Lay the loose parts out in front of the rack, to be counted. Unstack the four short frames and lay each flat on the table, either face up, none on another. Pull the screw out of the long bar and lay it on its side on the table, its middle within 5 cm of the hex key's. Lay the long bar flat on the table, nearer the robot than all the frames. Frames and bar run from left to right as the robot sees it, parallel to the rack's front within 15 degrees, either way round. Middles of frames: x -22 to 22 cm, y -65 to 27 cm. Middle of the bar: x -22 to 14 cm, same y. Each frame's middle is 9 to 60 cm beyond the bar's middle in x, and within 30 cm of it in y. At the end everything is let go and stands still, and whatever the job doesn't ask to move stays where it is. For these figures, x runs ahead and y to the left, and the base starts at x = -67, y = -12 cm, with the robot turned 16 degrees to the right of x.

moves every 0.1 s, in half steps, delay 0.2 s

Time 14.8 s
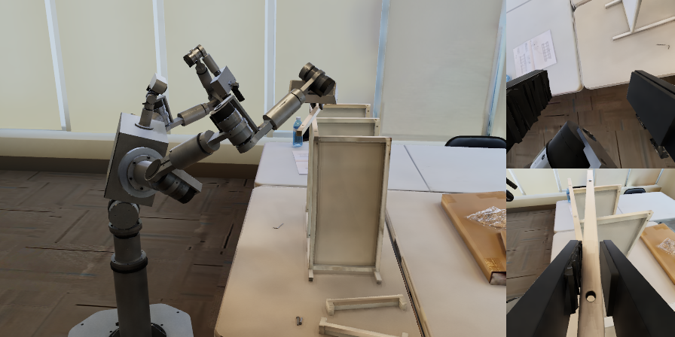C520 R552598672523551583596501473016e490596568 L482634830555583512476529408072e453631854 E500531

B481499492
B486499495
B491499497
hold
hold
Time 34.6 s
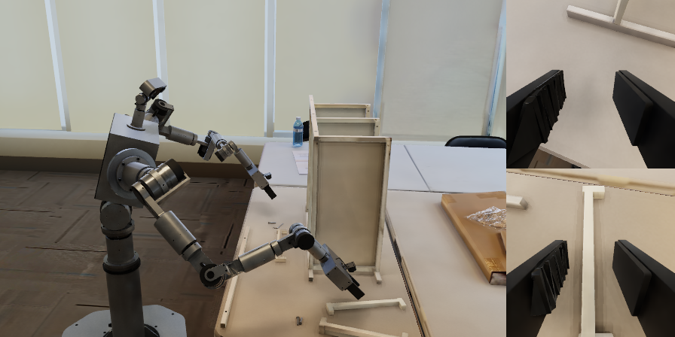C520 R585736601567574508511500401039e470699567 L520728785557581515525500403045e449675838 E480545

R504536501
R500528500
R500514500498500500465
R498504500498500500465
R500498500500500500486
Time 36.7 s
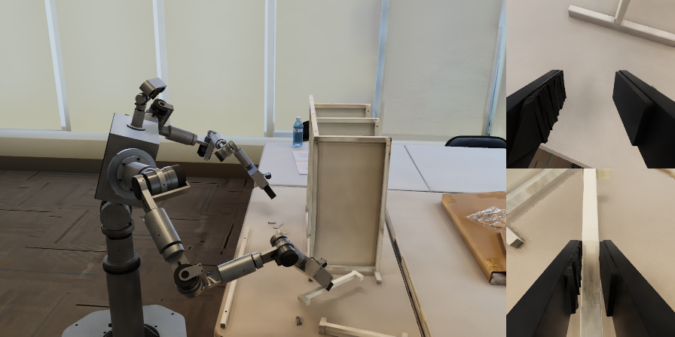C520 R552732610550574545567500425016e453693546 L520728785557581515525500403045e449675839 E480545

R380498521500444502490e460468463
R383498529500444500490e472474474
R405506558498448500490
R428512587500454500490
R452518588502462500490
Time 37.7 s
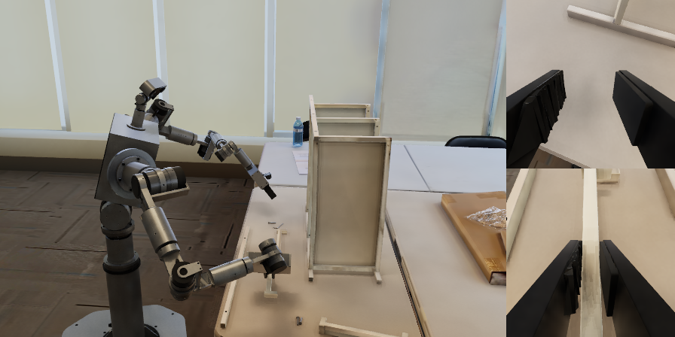C520 R513741634505574567600500492016e450694545 L520728785557581515525500403045e449675838 E480545

R500514500500500500514
R498502500500500500514
hold
hold
hold
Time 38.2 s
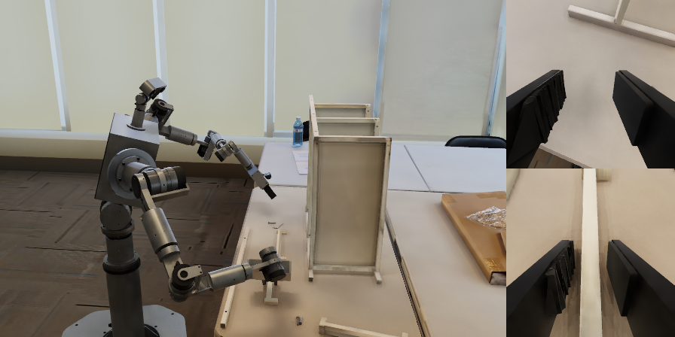C520 R513745634505574567600501492030e449695546 L520728785557581515525500403045e449675839 E480545

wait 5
R504476497500502500500
R505454493500506500500
R526450468500528498500
R543454445500550498500
R545476433500558500500
R546496429500560500500
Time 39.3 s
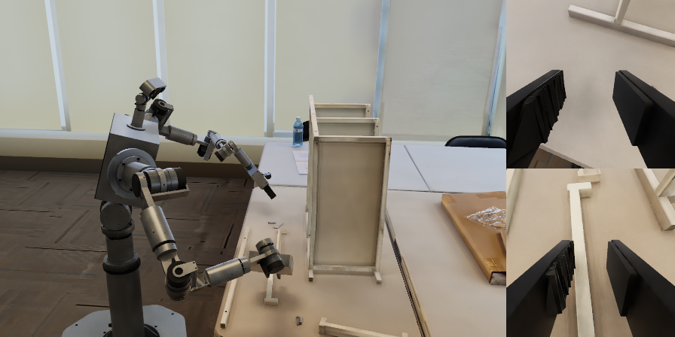C520 R517736630516574566597501475030e447692543 L520728785557581515525500403045e449675839 E480545

R550500426498562500500
R552498424498560502500
R557490421500560500500
R563486418500562500500
R567480416500562500500
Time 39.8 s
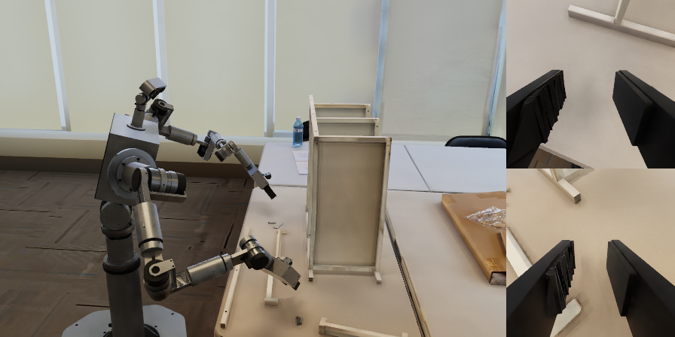C520 R532733609550574545566501425030e436689538 L520728785557581515525500403045e449675839 E480545

R572474409500562498500
R573474407500560498511
R576474408500560498511e562510523
R576474410500560498514e573506528
R576474412500558498512
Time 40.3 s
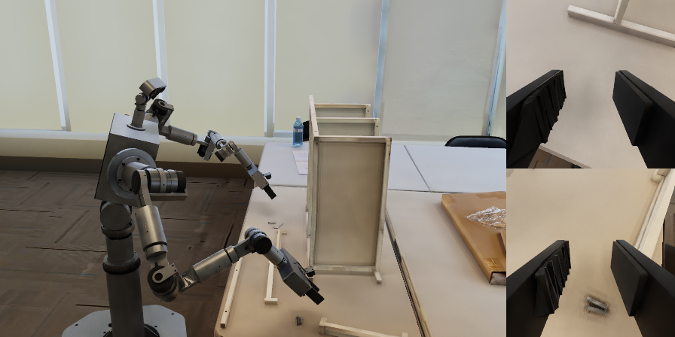C520 R553727581567574504505501400041e444693544 L520728785557581515525500403045e449675838 E480545

R563480430500548498510
R545484449502534500508
R525488476502516500500
R508494499
hold
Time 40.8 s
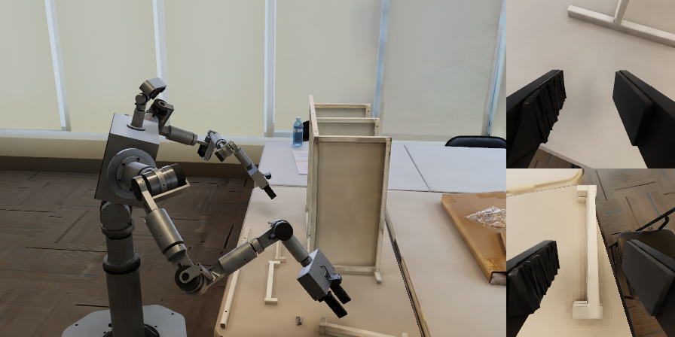C520 R566724565563575479468501405060e459694551 L520728785557581515525500403045e449675838 E480545

hold
hold
R511512494500500500492
R523526491500498500492
R534542487500496500483
R542554484498496500484
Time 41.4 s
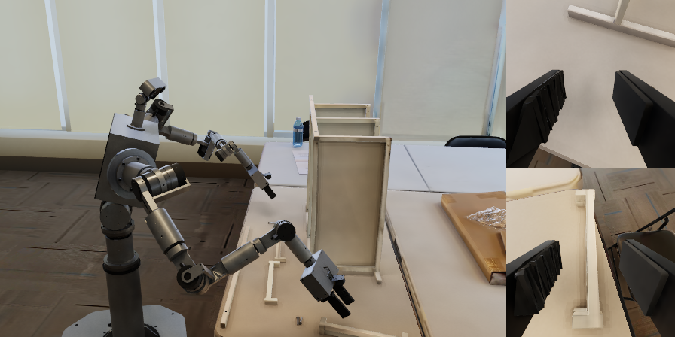C520 R568725564563574479467501406054e460694552 L520728785557581515525500403045e449675839 E480545

R527552490498498500492
R512546496500498500495
R504538499
R500530500
R500516500500500500465
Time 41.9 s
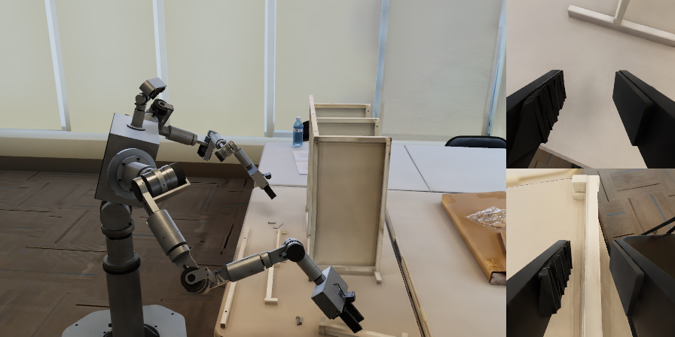C520 R576737561565574480470501405036e461697555 L520728785557581515525500403045e449675839 E480545

R498504500500500502465
R500498500500500500486
R500498500500500500486
R500500500500500500486
hold
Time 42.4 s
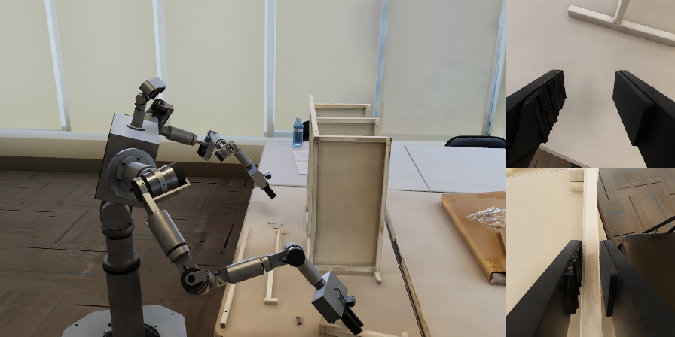C520 R576740561564574480470501405016e460697555 L520728785557581515525500403045e449675839 E480545

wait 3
R496478503500496500490
R493458507500494500490
R469456527500472500490
R448458546500452500490
R434480546498446500490
R428498551498442500490
R430506550500444502490
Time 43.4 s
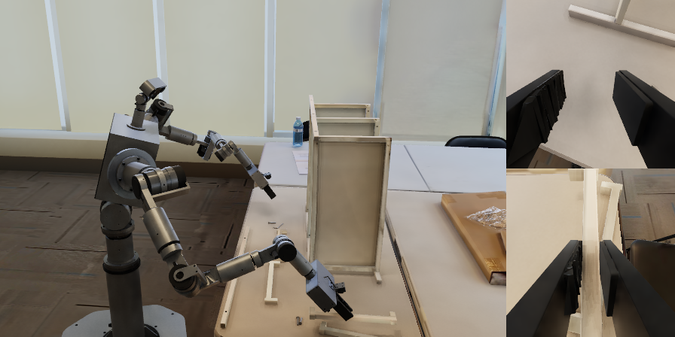C520 R566731572567574502502501400016e452691545 L520728785557581515525500403045e449675839 E480545

R432510550500444502490
R431508554500444502490
R432506558500444502490
R433504568500444500490
R436500574500442500490
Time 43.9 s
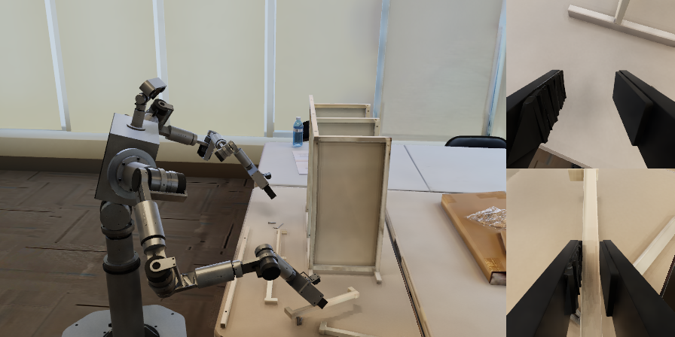C520 R549732586557574535551500414016e440685536 L520728785557581515525500403045e449675839 E480545

R437498582500442500490e520494497
R438496588502442500490
R441494595502440500490
R448494600500442500490
R478496602500448500490
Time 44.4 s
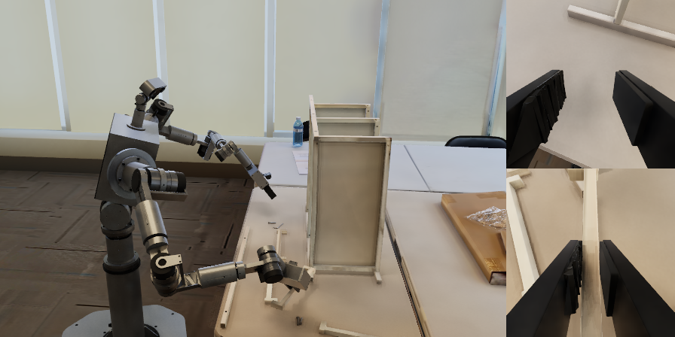C520 R529732610526574562592501461016e446685538 L520728785557581515525500403045e449675838 E480545

R508500600502454498490
R539516573502476498490
R568524547
R539540521
R512546510
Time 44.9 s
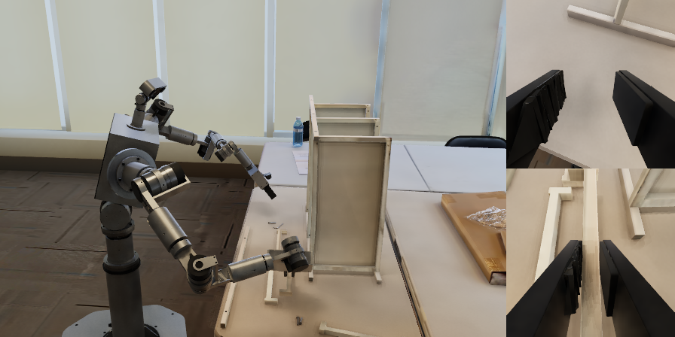C520 R531735630505574567600500492016e463691549 L520728785557581515525500403045e449675838 E480545

R500540502
R500528500
R500514500500500500514
R500502500500500500514
hold
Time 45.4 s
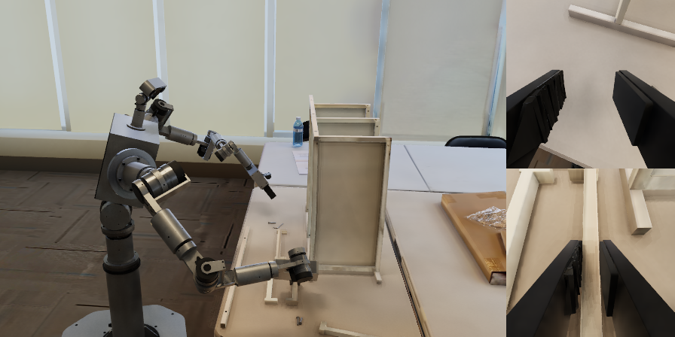C520 R534744633505574567600500492020e465695555 L520728785557581515525500403045e449675839 E480545

hold
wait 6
R502478498500502500500
R503456493500506500500
R517452465500528500500
R530454439500546500500
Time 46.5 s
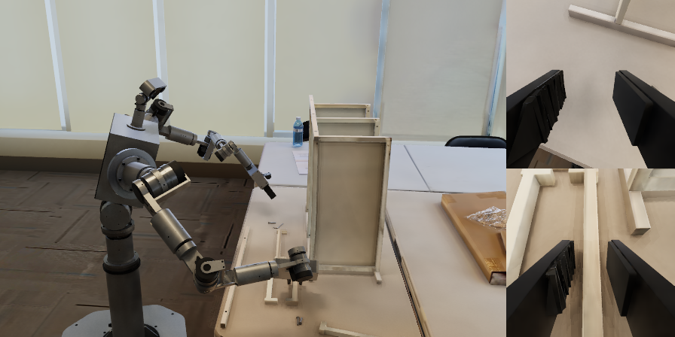C520 R535742632506574567600500491030e464694553 L520728785557581515525500403045e449675839 E480545

R530474425498554500500
R531496421498560500500
R533500419500560500500
R535500418500560500500
R533498419498558502500
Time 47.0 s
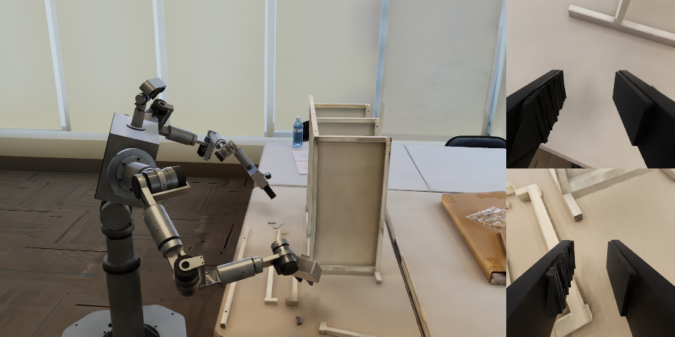C520 R544734615537574557584501445030e454688542 L520728785557581515525500403045e449675839 E480545

R535494418498558500500
R539488418500558500500
R539486420500556500500
R541486417498558498509
R543484417500560498509
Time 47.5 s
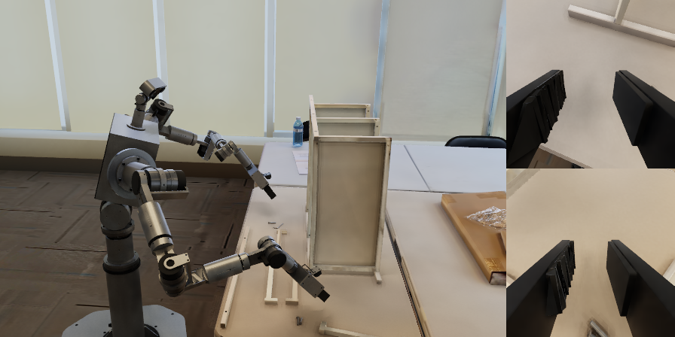C520 R555732590562575523534501406030e448685538 L520728785557581515525500403045e449675839 E480545

R543482417500560498514
R545482417500560500512e546512528
R539486432502550498512e546508526
R532488443500540498510
R518492473500520500500
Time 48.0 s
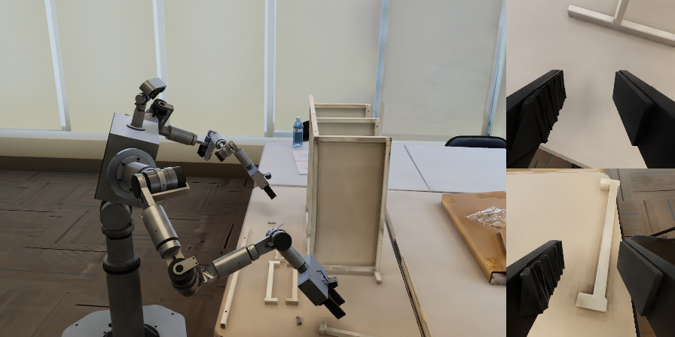C520 R566728567565574486479501402058e455689544 L520728785557581515525500403045e449675839 E480545

R506494499
hold
hold
hold
R510514499500500500492
R520526495500500500492
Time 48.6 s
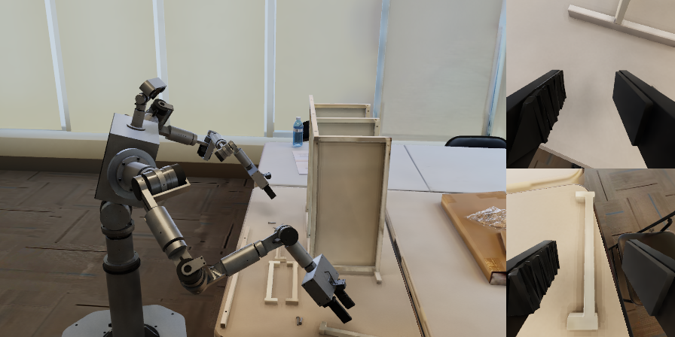C520 R569728563564574480470500405060e460690547 L520728785557581515525500403045e449675839 E480545

R527542494500500500482
R535554493500500500484
R524552497502500500493
R510546499502500500495
R502536500
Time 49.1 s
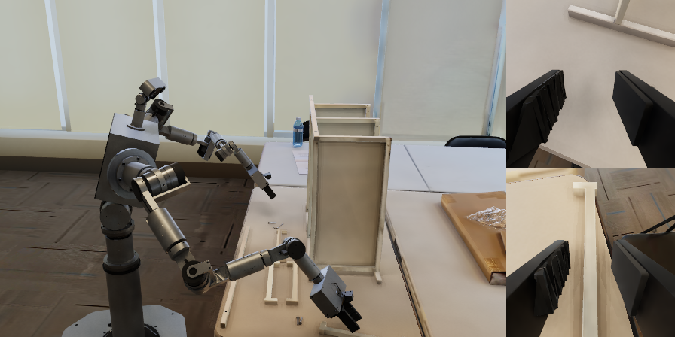C520 R575738562564574480470501405038e461693550 L520728785557581515525500403045e449675839 E480545

R500528498
R500514500500500500465
R498504500500500500465
R500500500500500500486
R500498500500500500486
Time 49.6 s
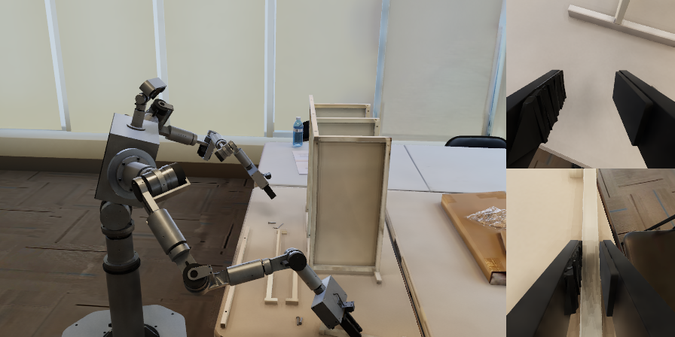C520 R576745562564575481470501405016e460695552 L520728785557581515525500403045e449675839 E480545

R500498500500500500486
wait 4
R497478505500496500490
R491456507500494500490
R458450530500474500490
R429452555500456500490
R406474564498446500490
R397490571498440500490
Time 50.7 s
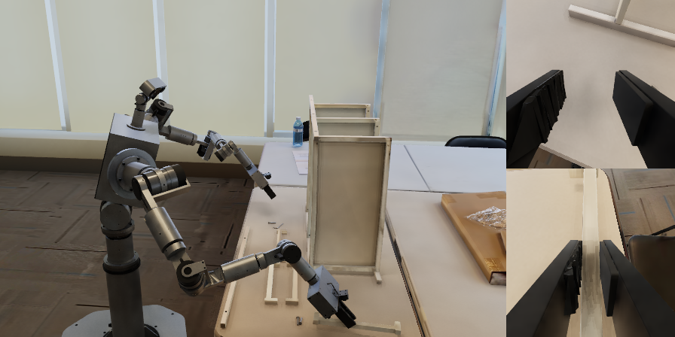C520 R569737568566575491485501401016e455690546 L520728785557581515525500403045e449675839 E480545

R389502572498440502490
R394502576498440502490
R401498583498440502490
R405494586498442502490
R414488593500446502490
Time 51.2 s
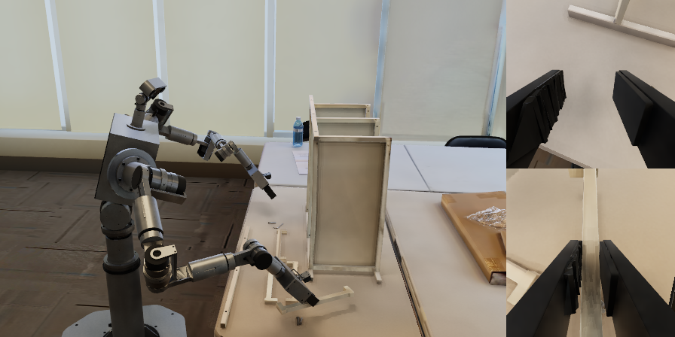C520 R543733590561574529542500409016e437677531 L520728785557581515525500403045e449675839 E480545

R419484596500448502490
R426480604500448500490e532484497
R433480607500448500490
R442484614500452500490
R453482620502458498490
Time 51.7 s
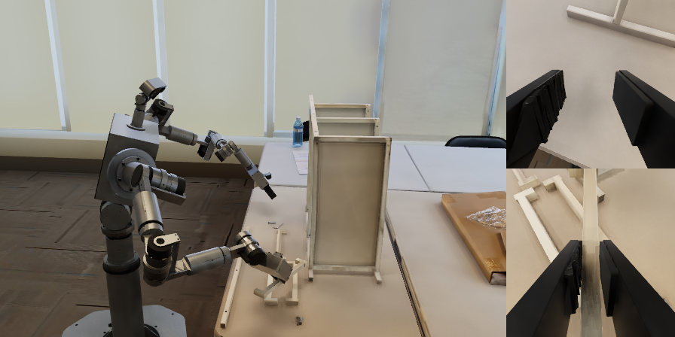C520 R518728620534575557585501447016e441672530 L520728784557581514525500403045e449675838 E480545

R468486626502464498490
R478494628502468498490
R490498635502474498490
R498502638502480498490
R506508637504484497490
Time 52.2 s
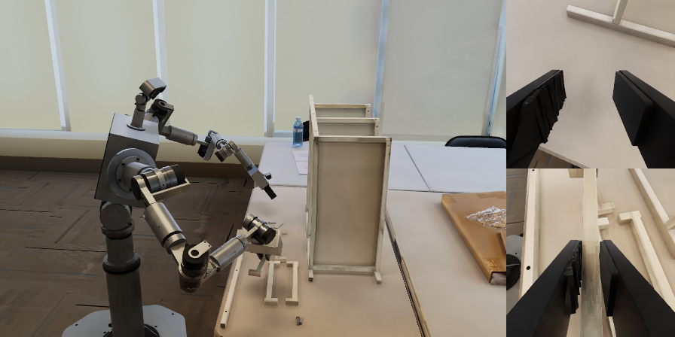C520 R508728649515575564597501476016e459684542 L520728784557581514525500403045e449675838 E480545

R512510634502488500490
R511514632502492500490
R513516631502492500490
R511524616500492500490
R510528606502492500490
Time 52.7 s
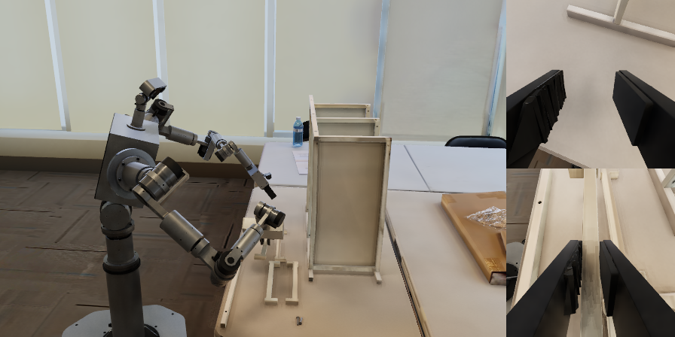C520 R511733688507575566599501488016e475700575 L520728785557581515525500403045e449675838 E480545

R501542563
R497552521e473526524
R496544503e471522512
R498532500
R500516500500500500514
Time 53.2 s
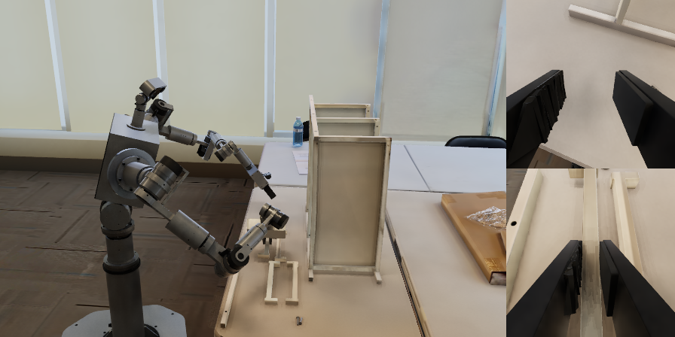C520 R512743702505575566600501492016e477705591 L519728785556581515525500403045e449675839 E480545

R498504500500500500514
hold
hold
hold
hold
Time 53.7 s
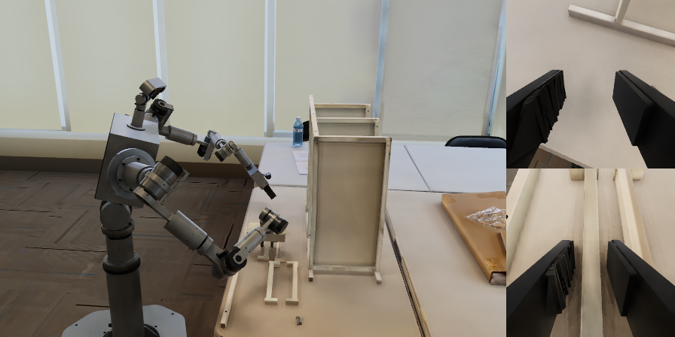C520 R512746702505574567600501492030e475706591 L520728785556581515525500403045e449675839 E480545

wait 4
R500480498
R499462496
R499442482500500498505
R499428468500500498505
R501422453500500500511e509486477
R500422443500500500510e506486471
R499440452502502498508
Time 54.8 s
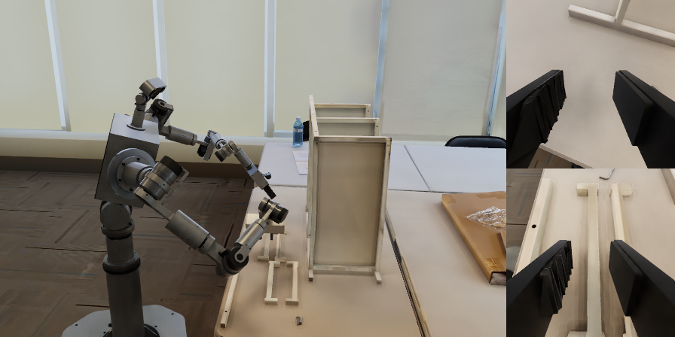C520 R511733697504575566600501492039e478703588 L520728785556581515525500403045e449675839 E480545

R498460460500500498506
R501480478
R503494495
hold
hold
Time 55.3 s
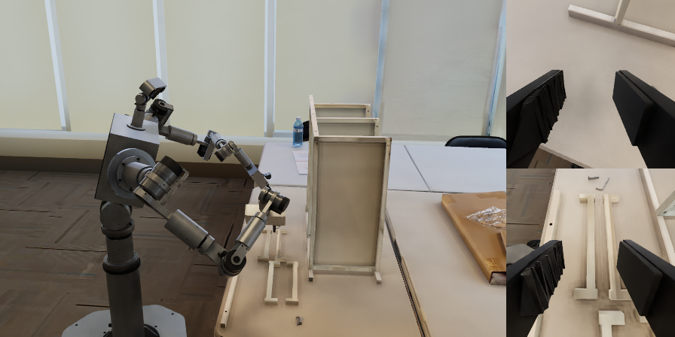C520 R511721687505575566600500492050e479700583 L520728785556581515525500403045e449675839 E480545

hold
hold
hold
hold
hold
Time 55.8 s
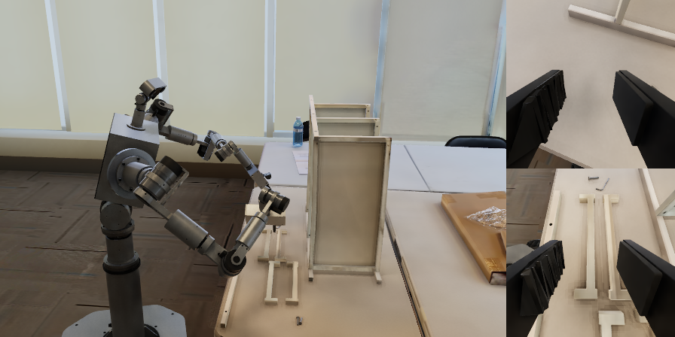C520 R511721687505575566600500492050e479700583 L520728785556581515525500403045e449675839 E480545

hold
hold
hold
hold
hold
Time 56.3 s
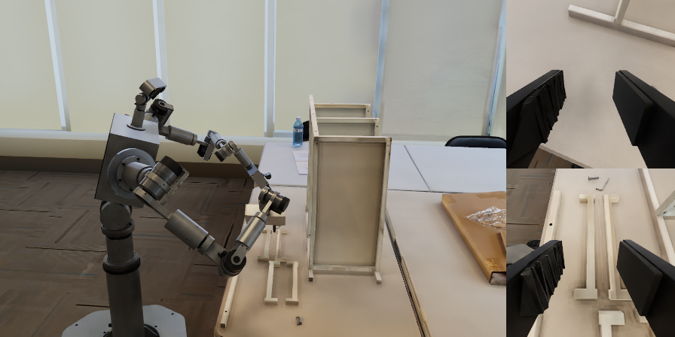C520 R511721687505575566600500492050e479700583 L520728785556581515525500403045e449675839 E480545

done
